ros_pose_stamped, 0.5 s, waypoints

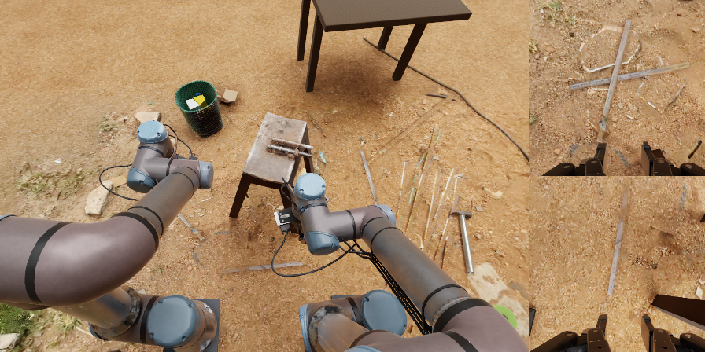R 273 -90 -142, -1 -1 -100, 97 22 -2, 38. L 457 339 -126, 0 1 -100, 84 -54 0, 39. Camera -83 31 806, 52 -1 -85, -3 -100 -1
right_pose: {position: {x: 0.2732, y: -0.0899, z: -0.1420}, orientation: {x: -0.623, y: -0.782, z: 0.008, w: 0.002}}
right_gripper: {position: 0.0379}
left_pose: {position: {x: 0.4569, y: 0.3390, z: -0.1258}, orientation: {x: -0.876, y: -0.482, z: -0.005, w: 0.005}}
left_gripper: {position: 0.0386}

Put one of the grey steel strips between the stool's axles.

right_pose: {position: {x: 0.2591, y: -0.0628, z: -0.1819}, orientation: {x: -0.679, y: -0.734, z: 0.011, w: 0.034}}
right_gripper: {position: 0.0336}
left_pose: {position: {x: 0.4651, y: 0.3406, z: -0.1649}, orientation: {x: -0.927, y: -0.373, z: -0.003, w: 0.042}}
left_gripper: {position: 0.0340}
